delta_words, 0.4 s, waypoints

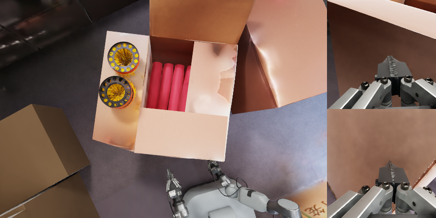R 321 1401 -240, -52 31 80, 73 -32 60, 0. L 29 1072 -268, -29 29 91, 90 -23 36, 0. Camera 1794, 0 100 8, 100 0 0

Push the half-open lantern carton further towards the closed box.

R right 0 L right 12 down 166 away 9 tipnear 2 cw 2 tipright 5
